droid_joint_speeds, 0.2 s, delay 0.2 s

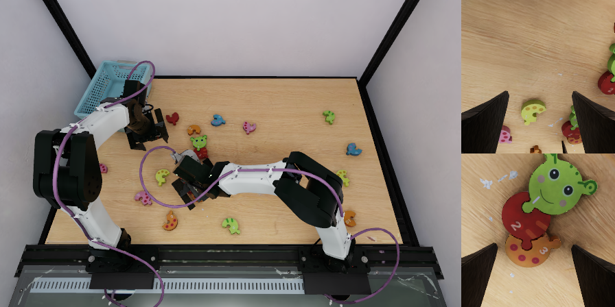R joints 65 118 75 -18 11 21, 214 96 18, 38 35 -85, 65 -76 -2, 88. L joints -5 104 72 -38 1 -24, 371 257 79, 34 -3 -94, 30 -94 14, 76. Camera -119 -3 849, 50 0 -86, 0 -100 0

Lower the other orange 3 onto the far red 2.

[0.01, -0.35, -0.02, -0.12, -0.02, -0.01, 0.01, -0.12, -0.41, -0.29, -0.27, -0.06, -0.72, 0.06]
